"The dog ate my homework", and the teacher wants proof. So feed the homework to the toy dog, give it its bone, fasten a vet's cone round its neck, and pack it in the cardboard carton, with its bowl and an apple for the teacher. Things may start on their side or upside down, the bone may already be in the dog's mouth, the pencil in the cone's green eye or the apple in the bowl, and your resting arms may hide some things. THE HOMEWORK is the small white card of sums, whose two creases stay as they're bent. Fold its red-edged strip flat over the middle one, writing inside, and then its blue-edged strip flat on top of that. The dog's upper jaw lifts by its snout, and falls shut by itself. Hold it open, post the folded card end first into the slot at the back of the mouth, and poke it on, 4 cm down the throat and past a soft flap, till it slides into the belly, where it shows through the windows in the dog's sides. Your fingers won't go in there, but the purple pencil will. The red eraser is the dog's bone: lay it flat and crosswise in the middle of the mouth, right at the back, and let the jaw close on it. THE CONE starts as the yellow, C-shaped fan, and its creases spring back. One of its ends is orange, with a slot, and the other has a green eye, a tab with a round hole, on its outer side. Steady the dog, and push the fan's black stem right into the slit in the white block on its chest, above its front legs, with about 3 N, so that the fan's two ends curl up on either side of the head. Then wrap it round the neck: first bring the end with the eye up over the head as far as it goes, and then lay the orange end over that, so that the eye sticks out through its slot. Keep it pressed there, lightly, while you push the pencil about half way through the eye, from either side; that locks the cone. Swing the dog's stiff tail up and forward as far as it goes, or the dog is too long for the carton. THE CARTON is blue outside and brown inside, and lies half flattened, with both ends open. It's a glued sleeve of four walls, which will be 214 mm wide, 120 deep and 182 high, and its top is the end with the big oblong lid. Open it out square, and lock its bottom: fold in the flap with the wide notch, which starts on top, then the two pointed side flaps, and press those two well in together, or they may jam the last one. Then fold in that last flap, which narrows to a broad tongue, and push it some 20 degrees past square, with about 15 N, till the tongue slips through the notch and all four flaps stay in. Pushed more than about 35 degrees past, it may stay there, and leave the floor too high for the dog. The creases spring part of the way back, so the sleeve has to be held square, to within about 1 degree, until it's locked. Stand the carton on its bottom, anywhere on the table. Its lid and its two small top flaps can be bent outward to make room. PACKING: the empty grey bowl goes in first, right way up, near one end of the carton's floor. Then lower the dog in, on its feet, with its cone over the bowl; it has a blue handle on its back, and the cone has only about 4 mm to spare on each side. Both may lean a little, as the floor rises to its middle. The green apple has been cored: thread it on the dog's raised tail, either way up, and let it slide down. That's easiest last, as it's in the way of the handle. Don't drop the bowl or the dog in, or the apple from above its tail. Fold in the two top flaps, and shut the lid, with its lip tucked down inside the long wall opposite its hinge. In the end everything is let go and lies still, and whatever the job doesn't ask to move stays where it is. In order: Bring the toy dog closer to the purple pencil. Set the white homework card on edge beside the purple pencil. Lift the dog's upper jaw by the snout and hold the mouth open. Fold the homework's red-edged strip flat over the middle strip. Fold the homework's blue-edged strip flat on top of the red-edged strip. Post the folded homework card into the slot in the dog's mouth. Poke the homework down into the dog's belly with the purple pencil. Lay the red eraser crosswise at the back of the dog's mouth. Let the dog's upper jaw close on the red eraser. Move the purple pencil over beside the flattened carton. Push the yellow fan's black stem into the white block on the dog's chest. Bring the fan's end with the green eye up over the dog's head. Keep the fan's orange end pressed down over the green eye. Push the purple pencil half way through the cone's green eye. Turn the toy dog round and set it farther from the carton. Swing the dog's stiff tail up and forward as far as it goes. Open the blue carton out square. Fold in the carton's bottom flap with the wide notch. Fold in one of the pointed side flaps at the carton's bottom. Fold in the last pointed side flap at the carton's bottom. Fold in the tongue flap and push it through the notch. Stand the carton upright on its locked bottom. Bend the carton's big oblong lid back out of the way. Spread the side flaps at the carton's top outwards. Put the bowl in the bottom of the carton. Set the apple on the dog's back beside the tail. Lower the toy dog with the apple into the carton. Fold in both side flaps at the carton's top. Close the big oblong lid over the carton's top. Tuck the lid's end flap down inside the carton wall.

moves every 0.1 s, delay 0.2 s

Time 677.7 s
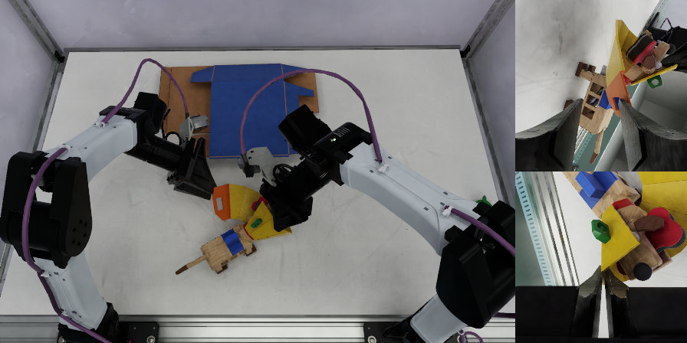C565 R507687308438574474518546587002 L476693329584553485551415485040

R499500504 L516483490498485503500
R498500504 L517486490498484504500
R498500503 L517487491498483504500
R498500503 L517490491498482504500
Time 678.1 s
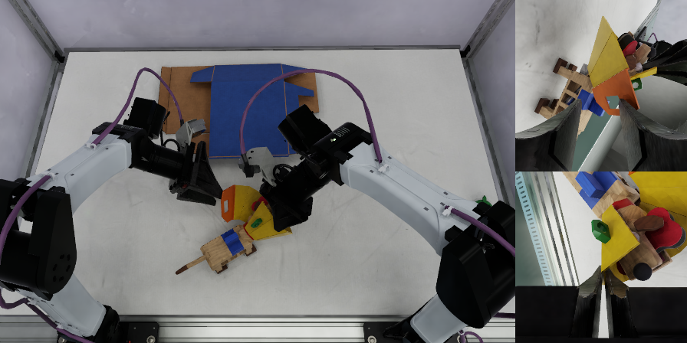C565 R507687308438574474518546587002 L479689325584554492554416495040

R499500503 L515492493499483503500
R498500504 L513494497500486503500
R498500503 L512495499501487502500
R498500504 L510497500501489502500
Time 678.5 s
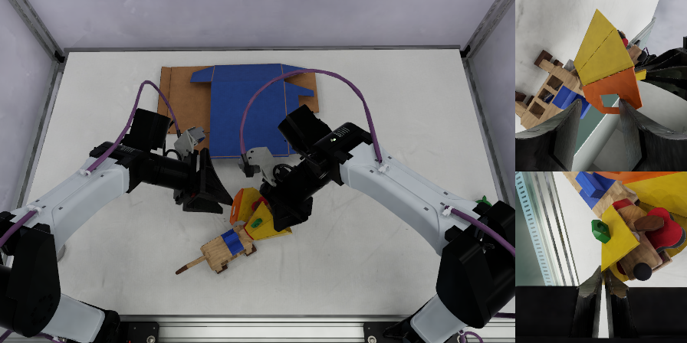C565 R507687308438574474518546587002 L483686320581558500558419508040

R499500503 L510498498502489501500
R499500504 L509497498502491501500
R498500503 L509496498503491501500
R498500503 L509496499503491501500
